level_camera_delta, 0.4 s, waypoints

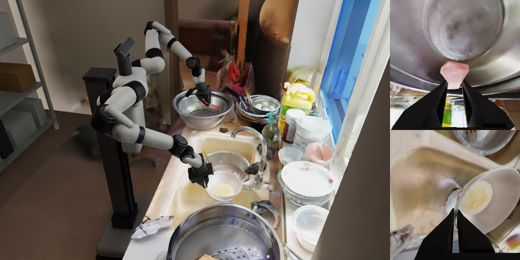R 44 941 957, 26 97 2, 96 -26 8, 5. L 76 889 1573, 37 92 -12, 29 1 96, 29. Camera 1143, 0 56 83, 100 0 0

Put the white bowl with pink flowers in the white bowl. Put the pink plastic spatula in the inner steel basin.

R501504465499501500495 L476569526503518503471
